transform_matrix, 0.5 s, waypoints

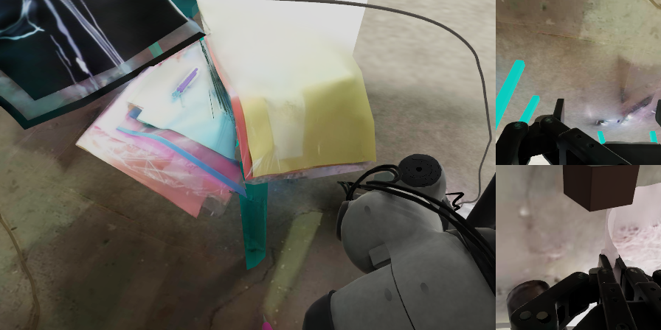R 677 -200 71, 42 -24 -87, 90 2 43, 8. L 352 654 398, 50 1 -87, 0 100 2, 87. Camera -31 0 870, 68 22 -70, 32 -95 0
right matrix: 0.090 0.901 0.423 0.677 0.971 0.016 -0.240 -0.200 -0.223 0.433 -0.874 0.071; gripper: 0.008
left matrix: -0.867 0.004 0.499 0.352 0.011 1.000 0.012 0.654 -0.499 0.016 -0.867 0.398; gripper: 0.087

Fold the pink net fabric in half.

right matrix: -0.032 0.954 0.299 0.637 0.973 0.098 -0.209 -0.194 -0.229 0.284 -0.931 0.041; gripper: 0.000
